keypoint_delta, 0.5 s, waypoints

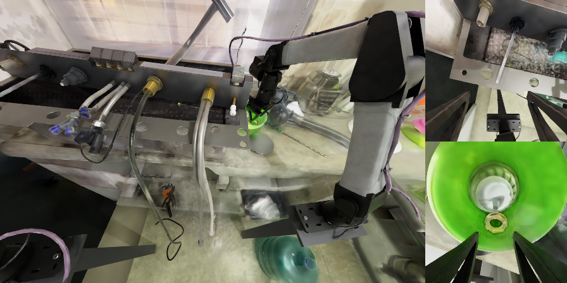R 221 392 448, 2 100 -2, 78 0 63, 55. L -490 149 226, -5 89 45, 99 -2 14, 90. Camera 463, 5 80 60, 100 -6 0

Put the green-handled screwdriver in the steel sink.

R561416469475489492453506501 L500500500
